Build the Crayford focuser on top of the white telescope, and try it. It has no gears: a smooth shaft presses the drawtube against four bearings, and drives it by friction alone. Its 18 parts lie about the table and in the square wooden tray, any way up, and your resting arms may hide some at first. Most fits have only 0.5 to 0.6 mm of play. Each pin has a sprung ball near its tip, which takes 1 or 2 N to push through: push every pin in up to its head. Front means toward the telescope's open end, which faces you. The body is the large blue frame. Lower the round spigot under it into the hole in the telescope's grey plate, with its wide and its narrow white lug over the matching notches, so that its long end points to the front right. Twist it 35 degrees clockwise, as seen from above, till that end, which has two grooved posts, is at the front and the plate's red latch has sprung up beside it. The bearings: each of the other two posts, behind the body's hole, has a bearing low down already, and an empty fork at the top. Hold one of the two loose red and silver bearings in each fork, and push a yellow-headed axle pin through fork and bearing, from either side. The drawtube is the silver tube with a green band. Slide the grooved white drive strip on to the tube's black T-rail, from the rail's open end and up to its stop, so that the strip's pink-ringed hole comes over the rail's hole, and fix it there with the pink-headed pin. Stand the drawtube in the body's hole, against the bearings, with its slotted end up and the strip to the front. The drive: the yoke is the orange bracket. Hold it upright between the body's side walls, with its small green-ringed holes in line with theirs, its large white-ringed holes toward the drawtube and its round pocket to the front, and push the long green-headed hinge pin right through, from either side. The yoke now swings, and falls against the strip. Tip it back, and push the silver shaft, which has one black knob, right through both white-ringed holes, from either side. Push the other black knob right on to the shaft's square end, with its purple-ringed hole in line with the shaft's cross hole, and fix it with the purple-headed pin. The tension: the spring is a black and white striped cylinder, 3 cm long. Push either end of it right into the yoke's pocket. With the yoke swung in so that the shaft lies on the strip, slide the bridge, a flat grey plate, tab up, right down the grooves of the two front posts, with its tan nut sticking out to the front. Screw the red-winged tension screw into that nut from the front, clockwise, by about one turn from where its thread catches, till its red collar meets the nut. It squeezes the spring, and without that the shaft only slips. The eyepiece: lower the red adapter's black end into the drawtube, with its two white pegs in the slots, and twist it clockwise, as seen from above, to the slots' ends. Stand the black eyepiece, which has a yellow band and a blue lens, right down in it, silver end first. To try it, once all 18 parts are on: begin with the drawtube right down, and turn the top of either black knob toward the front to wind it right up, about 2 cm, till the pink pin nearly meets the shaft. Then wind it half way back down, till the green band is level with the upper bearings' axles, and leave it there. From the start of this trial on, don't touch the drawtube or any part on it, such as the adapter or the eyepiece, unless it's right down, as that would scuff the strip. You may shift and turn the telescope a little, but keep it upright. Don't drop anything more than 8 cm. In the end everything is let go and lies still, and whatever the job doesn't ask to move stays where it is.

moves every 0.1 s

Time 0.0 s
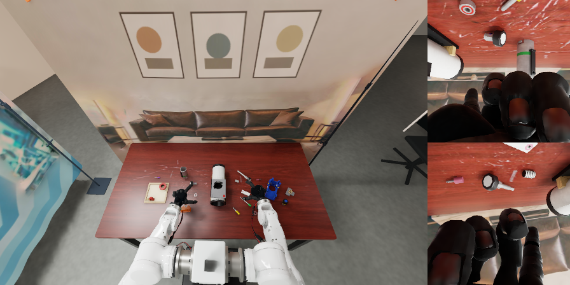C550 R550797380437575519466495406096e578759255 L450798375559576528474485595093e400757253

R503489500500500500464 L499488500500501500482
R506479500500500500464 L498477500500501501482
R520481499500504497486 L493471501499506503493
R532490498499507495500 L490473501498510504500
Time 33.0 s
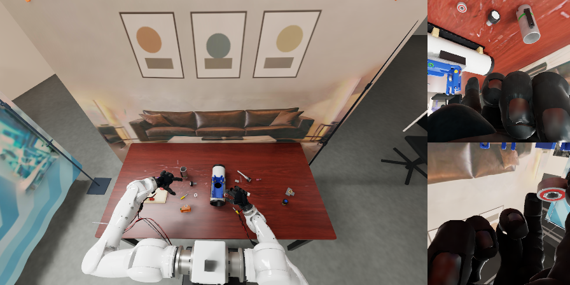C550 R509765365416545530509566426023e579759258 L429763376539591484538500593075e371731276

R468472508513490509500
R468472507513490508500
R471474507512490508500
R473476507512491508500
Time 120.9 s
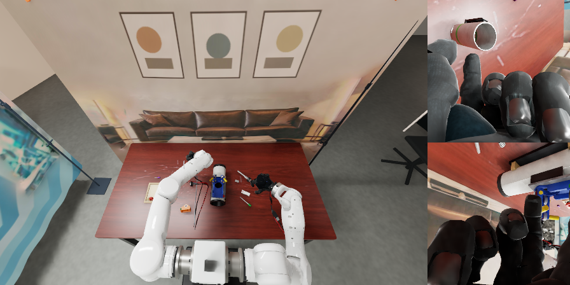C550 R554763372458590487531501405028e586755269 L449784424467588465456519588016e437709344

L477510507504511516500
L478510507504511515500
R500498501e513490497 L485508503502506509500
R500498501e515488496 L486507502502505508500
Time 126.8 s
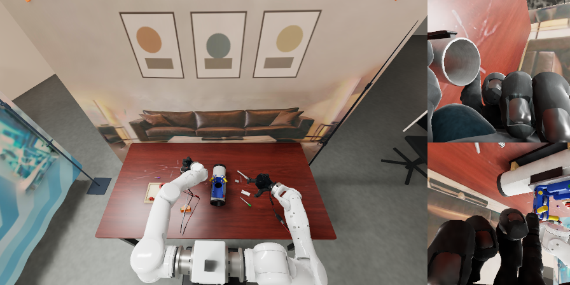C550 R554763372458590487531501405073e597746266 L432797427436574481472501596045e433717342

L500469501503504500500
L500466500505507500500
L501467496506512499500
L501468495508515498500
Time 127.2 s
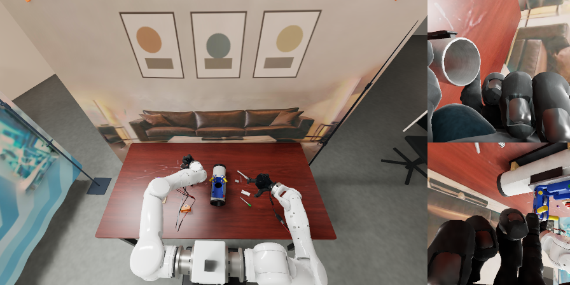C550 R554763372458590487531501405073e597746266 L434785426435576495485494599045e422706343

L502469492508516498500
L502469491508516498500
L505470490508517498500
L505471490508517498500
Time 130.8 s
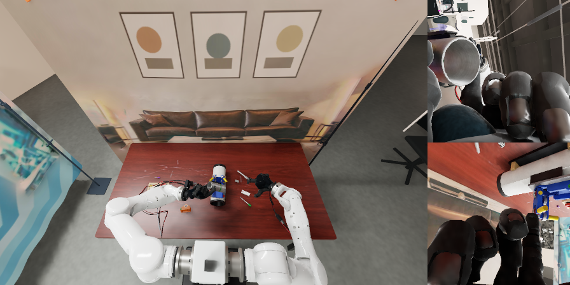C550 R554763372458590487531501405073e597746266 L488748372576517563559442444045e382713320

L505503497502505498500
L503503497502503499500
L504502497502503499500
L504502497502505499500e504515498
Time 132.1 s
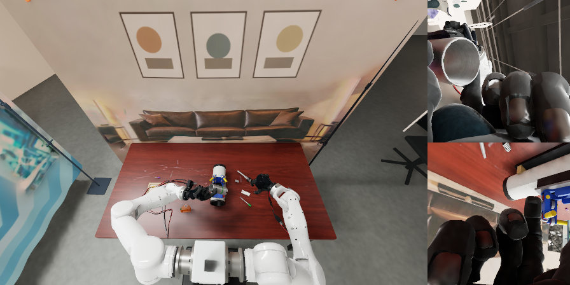C550 R555767374459591491523501403032e594749265 L491750369582513556552444436045e385721320

R494531512500514499505
R492534512500514499500
R492534512500514499500
R494528509499511500500
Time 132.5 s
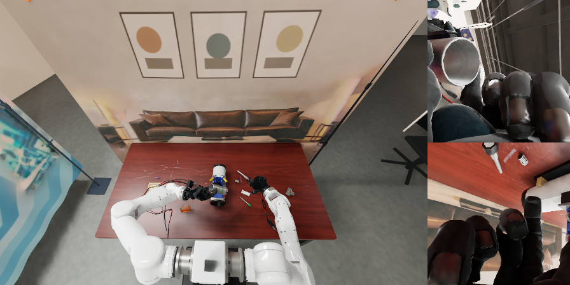C550 R553779380460592500503501400032e586755263 L491750369582513556552444436045e385721320

R494528509499511500500
R496531513500514499500
R494528510499511499500
R494528510499511499500e486508504
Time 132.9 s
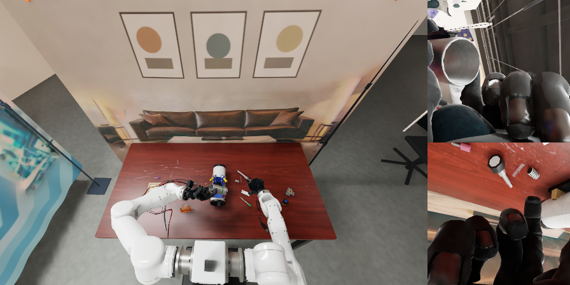C550 R552791384462592506485500401032e579760263 L491750369582513556552444436045e385721320

R495531513500513499500
R494530510499511499500
R494526508499510499500
R496522509500510499500
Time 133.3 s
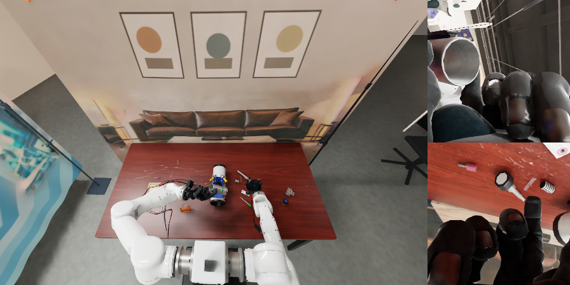C550 R551802388466593512469500405032e573763265 L491750369582513556552444436045e385721320

R495521507500508500500
R496517506500506500500
R498509504500503500500
R498507503500502500500
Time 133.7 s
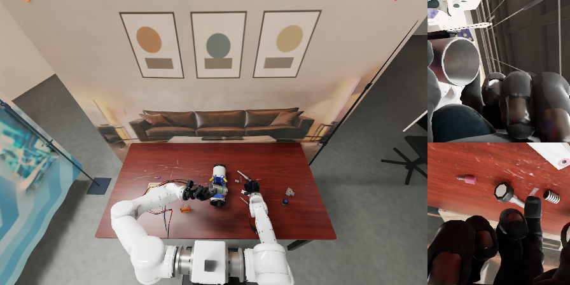C550 R550807390467593514462500407032e568765267 L491750369582513556552444436045e385721320

R500507503500503499500
R499509502
R498507503500502500500
R499507503
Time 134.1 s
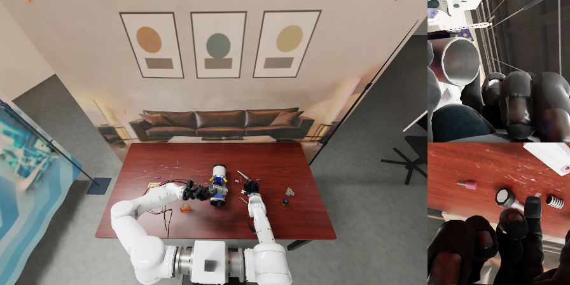C550 R550810391468593515459500409032e566765267 L491750369582513556552444436045e385721320

R499507503500502500500
R500507502500503499500
R499504502
R498501501
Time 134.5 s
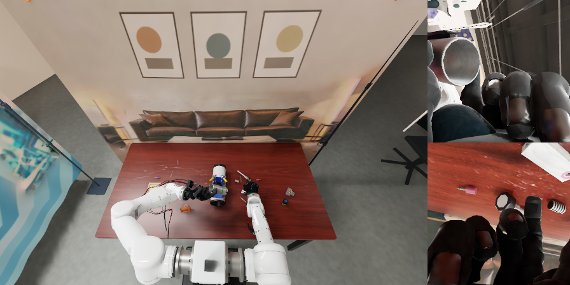C550 R550813391469594516457501410032e565766268 L491750369582513556552444436045e385721320

hold
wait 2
R499507501500499501500
R500513501
R500516500
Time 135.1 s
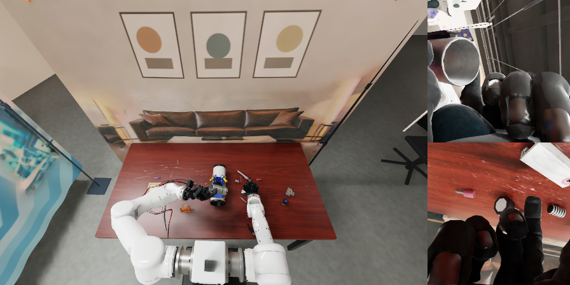C550 R550816392468593516457501410032e564766269 L491750369582513556552444436045e385721320

R499510500
R499508500
R500507500
R499508500
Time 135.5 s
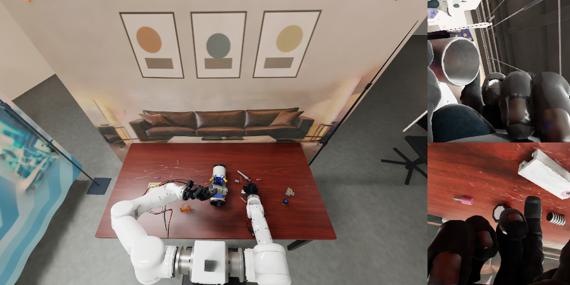C550 R550819392468593516457501410032e564766269 L491750369582513556552444436045e385721320

R499505500
R499505500
R500506500
R499508500
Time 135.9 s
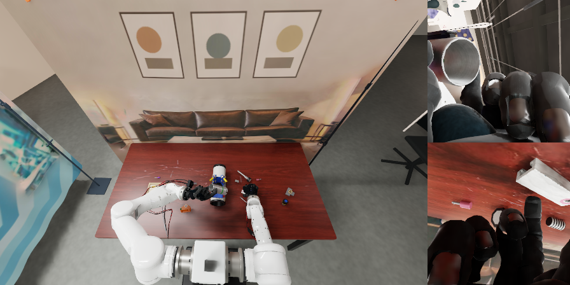C550 R550821392468593516457501410032e563766270 L491750369582513556552444436045e385721320

R499505500
R499502500
hold
hold
hold
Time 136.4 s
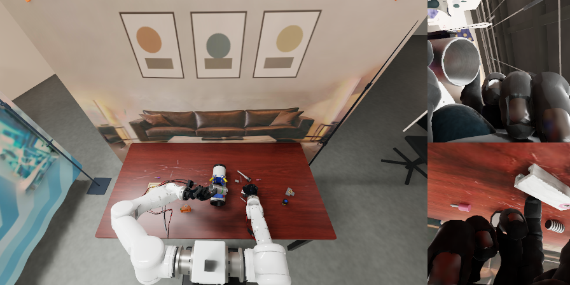C550 R550822392468593515457500409032e563766270 L491750369582513556552444436045e385721320

R500500500500500501478
R500500500500500501478
R501500500500500500491
hold
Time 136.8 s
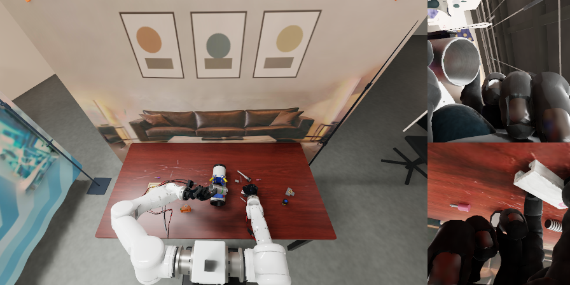C550 R550822392467593516458500409019e563766270 L491750369582513556552444436045e385721320

hold
hold
R500500500500500500507
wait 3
R500490500
R500479500
R498466501499498502500
R496460500497496503500
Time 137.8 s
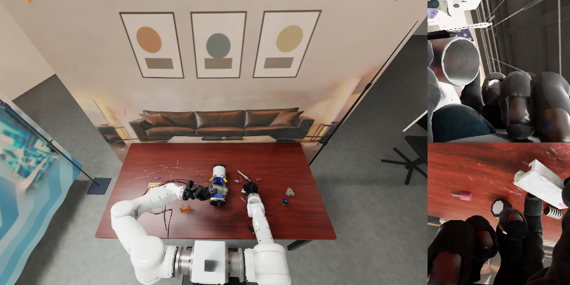C550 R549814391466593512459497409019e565766270 L491750369582513556552444436045e385721320

R495453499493493506500
R493449499489491508500
R493445502489490508500
R492445503489490508500
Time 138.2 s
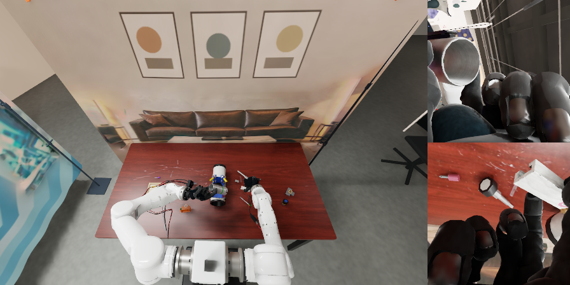C550 R545796390454588491473476407019e571763276 L491750369582513556552444436045e385721320

R491447502489490508500e515489533
R491447502489490508500e514487536
R490449501489490508500
R488449501489490509500
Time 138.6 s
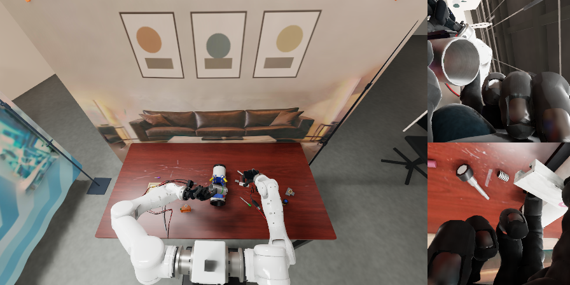C550 R541776388446578468491457410019e575758289 L491750369582513556552444436045e385721320

R486451500489490509500
R485452500488490508500
R481454499488490508500
R478455498488490509500e503474537
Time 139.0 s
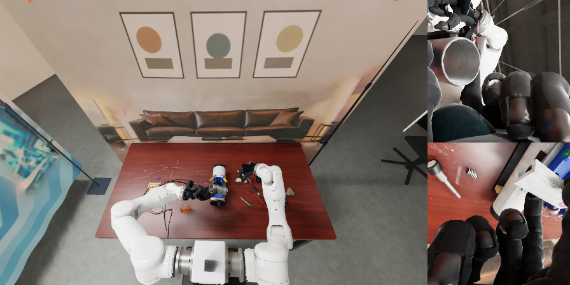C550 R534758387443563447511442420019e575752305 L491750369582513556552444436045e385721320

R473459496488490509500e504473533
R473464495487490508500
R467468494487489508500
R463471493487489509500e492477527
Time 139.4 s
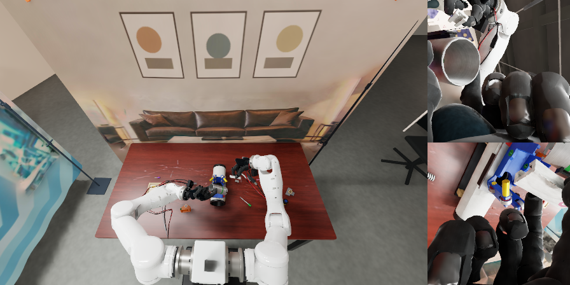C550 R521744384446544428530431435019e573743316 L491750369582513556552444436045e385721320

R462478492488490508500e496479521
R467487493489492506500
R472491494491493505500
R470493493491493505500e492489512
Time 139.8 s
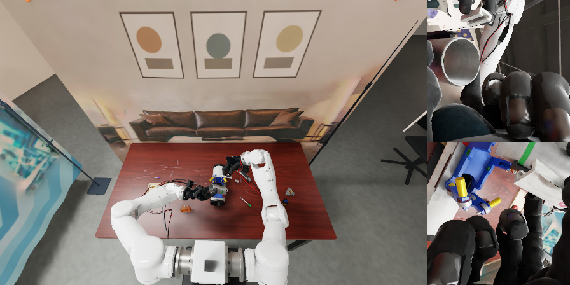C550 R509739382451527417544426449019e569738323 L491750369582513556552444436045e385721320

R466495492490492506500e492488512
R471499493491493504500
R470500493491493505500
R467499492490493507500
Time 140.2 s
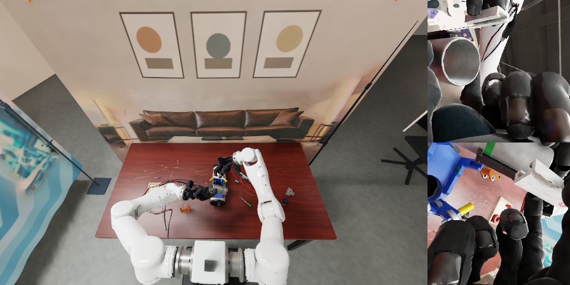C550 R496738379458512410555424464019e564734327 L491750369582513556552444436045e385721320

R469499492491493506500e488491509
R475500493492494505500e493488509
R481503495494495502500
R482503495495496502500
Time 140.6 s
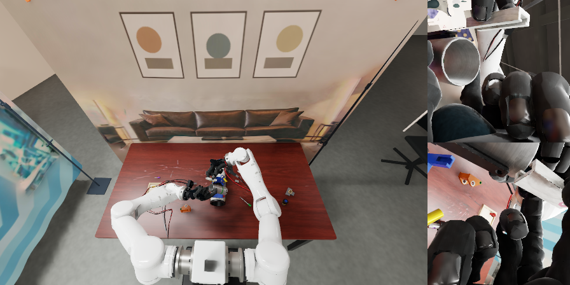C550 R487738377465500406562425476019e559732330 L491750369582513556552444436045e385721320

R484500496496497503500
R487500497496497502500
R492500498498498501500e501491504
R496502498499499501500e506492503
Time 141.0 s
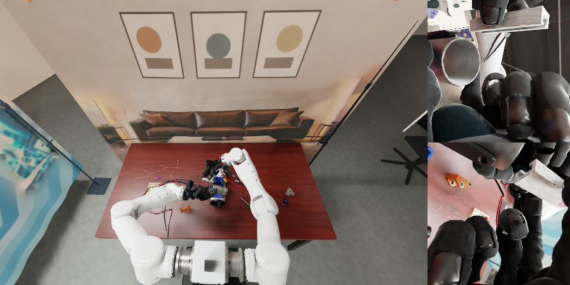C550 R482738376468495405566427481019e556730332 L491750369582513556552444436045e385721320

R500508499499499500500
R499508498
R498507498498499501500
R498507497
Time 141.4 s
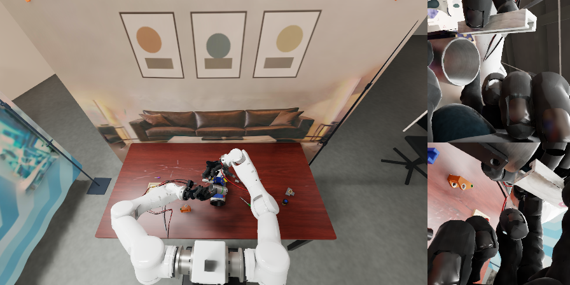C550 R482741375469494405566427483019e557730332 L491750369582513556552444436045e385721320

R498506498e503495502
R499503498e504494503
R501502500
hold
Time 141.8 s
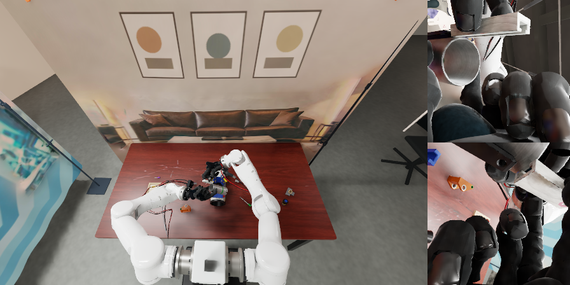C550 R482742375469493405566427483019e558729332 L491750369582513556552444436045e385721320

hold
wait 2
R501502500500500501500
R502505500501500502500
R502506500501501502500
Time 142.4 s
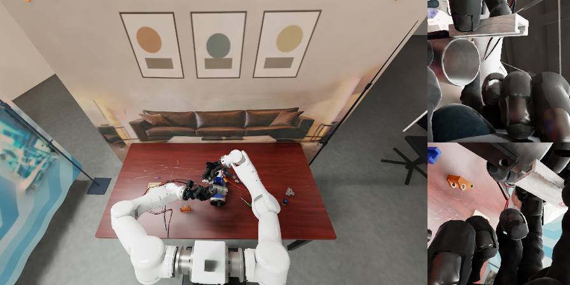C550 R482743375469494405567428483019e558729332 L491750369582513556552444436045e385721320

R502504500
R501502500
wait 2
R501502500
R502504500499501500500
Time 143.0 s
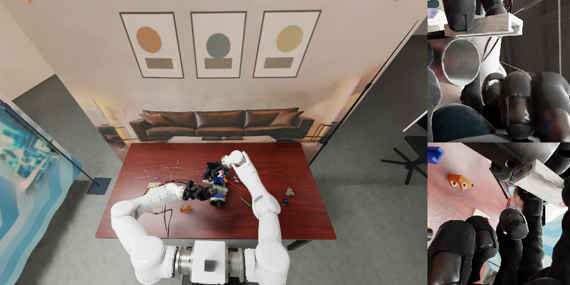C550 R483743375468494405568429482019e558730331 L491750369582513556552444436045e385721320

R503504500
R504504500
R503503500
R504503500e506494502
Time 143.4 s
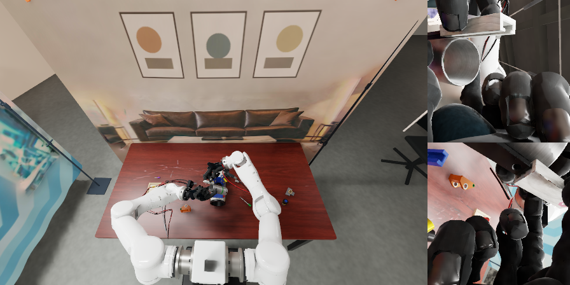C550 R484744375467493406568429482019e559730331 L491750369582513555552444436045e385721320

R504503500e506493502
R505505500
R503504501
R502503501
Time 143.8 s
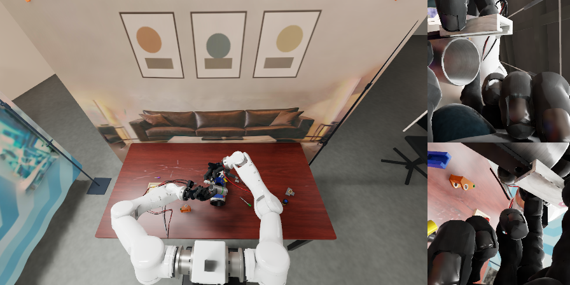C550 R484745376468493406568429482019e561729331 L491750369582513555552444436045e385721320

R502503500
R501502500
R501502500
R501502500
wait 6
R503503500
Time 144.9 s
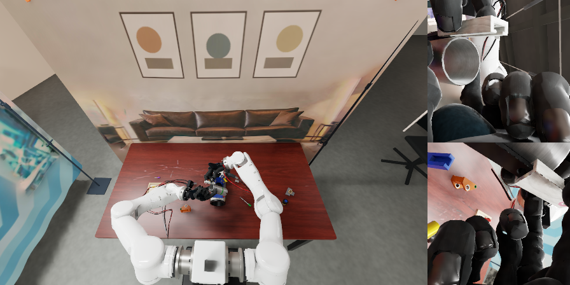C550 R485745376468493406568429482019e561729331 L491750369582513556552444436045e385721320

R506506500499500501500
R508508500
R509509500
R510510500498500501500
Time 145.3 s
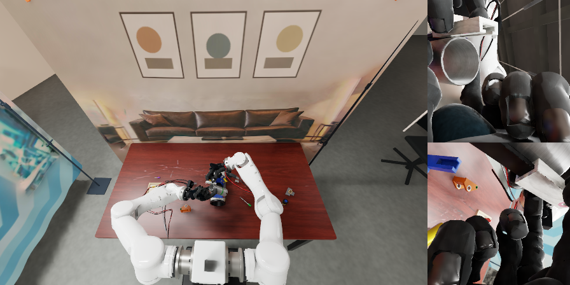C550 R487747376468492406569430482019e562730331 L491750369582513555552444436045e385721320

R512511501
R512511501e507498499
R511510501498501500500e508497500
R511511501
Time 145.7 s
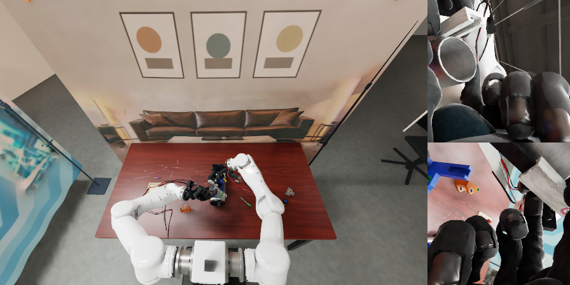C550 R491750376468490406570431484019e563729331 L491750369582513555552443436044e385721320

R511511501
R510510501499501500500
R508508501
R506505502 L500502498
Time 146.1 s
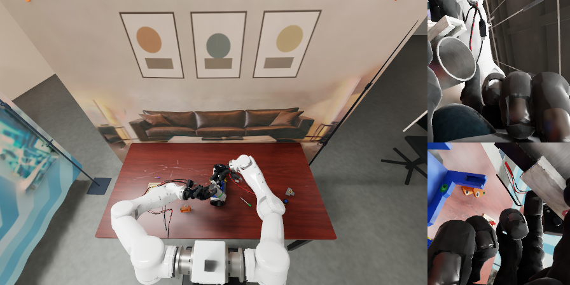C550 R494754376468489406570430484019e564730330 L491749370582512556552443436044e385721320

R506503502 L500502498
R506503503499501501500 L500503497
R506503503e504495501 L500503497
R504501503e505495501 L501503497
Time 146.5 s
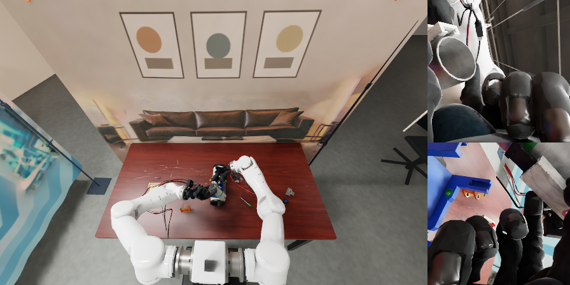C550 R495755375469488406570430486019e564730330 L491749370582512556552443436044e385721320

R503500504 L501502497
R502499504 L501502497
R502498504 L500502497
R502498504 L500502497
R502498504 L500502497
R502498504 L500502497
R502498504 L500502497
R502498504 L501502497
R502498504 L501502497
R502498504 L500502497
R502498504 L500502497
R502498504 L500502497
R500497503 L501502497
R497496502500501501500 L501502497
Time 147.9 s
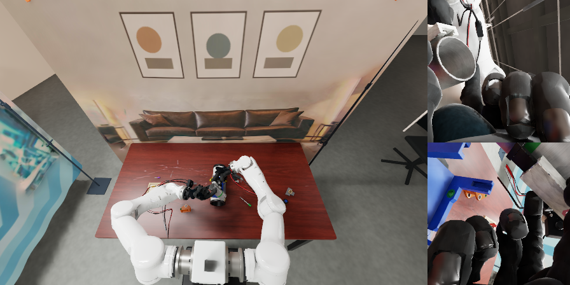C550 R496756375469488406570430486019e564729330 L491749370582512556553444436044e385721320

R497496502 L500502497
R498496502 L500502497
R498496502 L501502498
R499496502 L501502498
R499496502 L501502498
R499496503 L501502498
R499497503 L501502499
R499497502 L501502499
R499498502
R500498502
R500498501
R500498501
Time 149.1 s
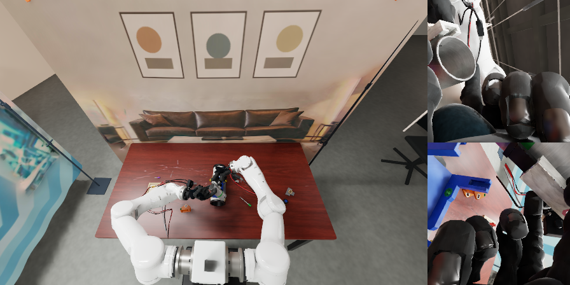C550 R495755375468488406570430485019e564729330 L491749370582512556552443436044e385721320

R500499501
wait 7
R501500501502501501500
R502501500504502502500
R504501500506503504500
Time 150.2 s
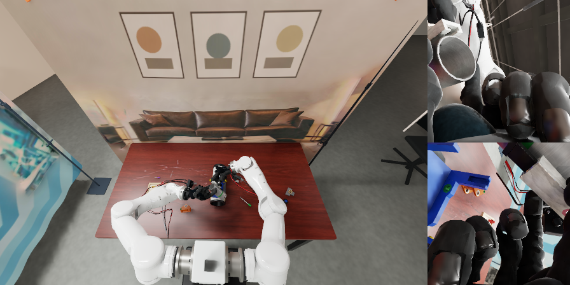C550 R495755376467491406572433481019e566730329 L491749370582512556552443436043e385721320

R505502499507504504500
R506503499506504503500
R506504499506503502500
R505504500503502501500
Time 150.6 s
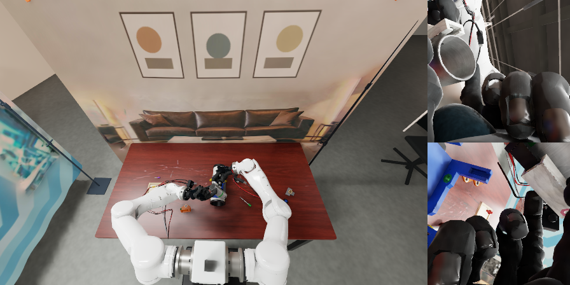C550 R496755376463496407574439473019e571732326 L491750369582513555552443436043e385721320

R505503500 L498499501
R504503500 L498499501
R503503500 L498499501
R503503500 L498499501
R503503500 L498499501
R503503500 L498499502
R503503500 L498499502
R503503500 L498499502
R503503500 L498499501
R503503500 L498499501
R503503500 L498499502
R503503500 L498499502
R500501500 L498499502
R498498500 L498499502
R498499500 L498498502
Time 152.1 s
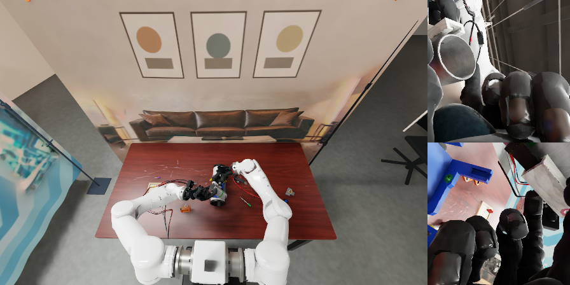C550 R496755376462496408574438472018e572732326 L491750369582513555552443436043e385721320

L498498501
L499499501
L499499502
L499499502
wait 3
R502502499502497498500
